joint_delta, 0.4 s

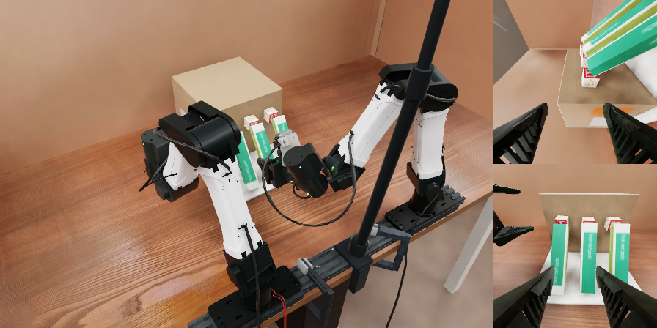R joints 67 102 37 36 62 26, 281 30 122, 97 3 -23, 3 -100 0, 60. L joints 8 113 44 65 76 94, 401 152 165, 40 -92 -1, 0 1 -100, 68. Camera -428 527 844, 65 -39 -65, -52 -86 -1

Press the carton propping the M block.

done
